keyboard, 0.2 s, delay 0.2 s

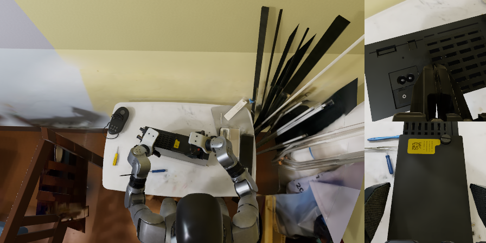R 16 995 241, -73 66 17, 25 1 97, 82. L -123 1008 271, 34 74 58, 86 0 -51, 0. Camera 1193, -1 94 33, 100 1 0

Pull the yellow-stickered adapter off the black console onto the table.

R> a1 f1 L> r1
